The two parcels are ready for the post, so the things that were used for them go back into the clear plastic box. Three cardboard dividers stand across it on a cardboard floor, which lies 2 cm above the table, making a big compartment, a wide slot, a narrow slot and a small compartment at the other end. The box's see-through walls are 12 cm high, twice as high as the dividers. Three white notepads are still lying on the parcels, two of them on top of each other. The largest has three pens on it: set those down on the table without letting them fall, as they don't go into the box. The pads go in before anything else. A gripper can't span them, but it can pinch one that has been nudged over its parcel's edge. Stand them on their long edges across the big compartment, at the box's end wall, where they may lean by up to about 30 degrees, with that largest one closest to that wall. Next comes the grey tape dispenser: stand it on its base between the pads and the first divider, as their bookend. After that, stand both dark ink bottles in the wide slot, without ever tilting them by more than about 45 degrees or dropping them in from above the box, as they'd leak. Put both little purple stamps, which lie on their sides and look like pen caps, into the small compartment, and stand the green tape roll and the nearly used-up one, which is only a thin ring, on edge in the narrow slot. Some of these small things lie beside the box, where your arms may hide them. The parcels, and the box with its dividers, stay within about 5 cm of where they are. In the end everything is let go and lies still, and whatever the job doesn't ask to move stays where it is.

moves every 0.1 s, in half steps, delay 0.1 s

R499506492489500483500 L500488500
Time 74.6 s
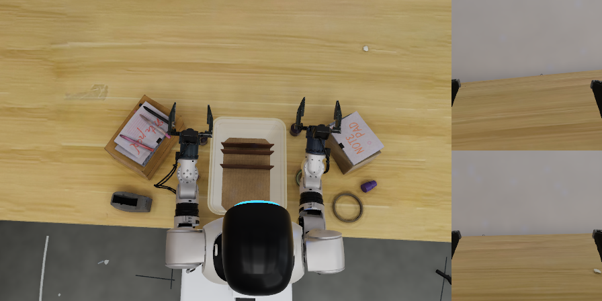C572 R560732361510462592599501490084e551743275 L473730357506469595599511497084e471745267

R499510481478500466500 L500476500
R499512475470496451500 L488472502489494487500
R499510475470494450500 L476478505477488473500
R504518471466494451500 L444486515469474469491
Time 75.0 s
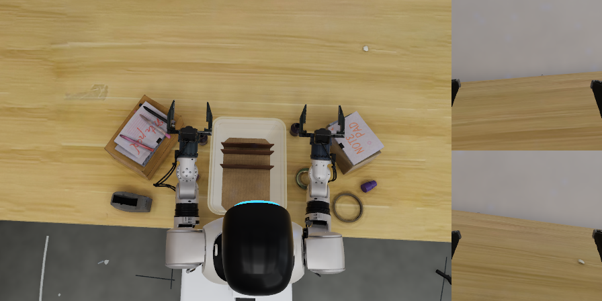C572 R561735358504474597598480491084e555744268 L472726357503471596600507499084e471745268

R511522468465494454500 L420492525464464473491
R516522464464494456500 L402498534461460477490
R520524462464494456500 L393504535456460476494
R523526461462496457500 L398512531455462472492
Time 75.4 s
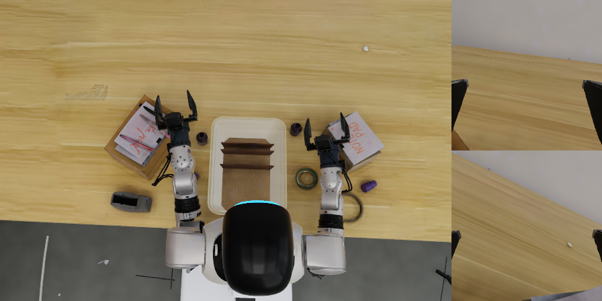C572 R563740352495497600588453503084e561743259 L459723362480492598598491520072e473743275

R527526459461498455500 L404518524454464469495
R529526459460498458500 L425526512451468468493
R533526457460500458500 L441532502449468468495
R535524458460500458500 L462538485450468470494
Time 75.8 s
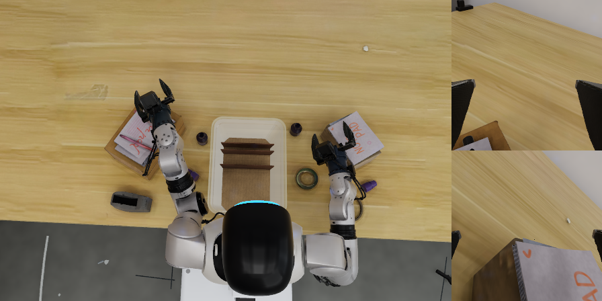C572 R567745344494522597573435519084e568740253 L444723366460521589588482543063e473736291

R537524458459502456500 L477538474449468473500
R538522460459502456500 L492540462448468477500
R541522461459504456500 L500538455447468480500
R545520461459504456500 L508538450446468482500
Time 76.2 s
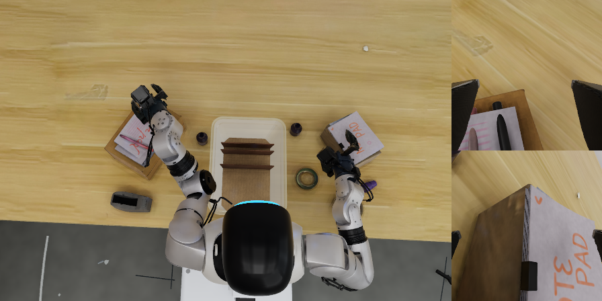C572 R572749338502546589554425538084e575735252 L441728362451551570574483565059e479726301

R548518462460504458500 L514534447447468484500
R534508476474504471500 L515536456452472482500
R521502488490506487500 L512538463458478480500
R513498495499504496500 L505524481473488487500
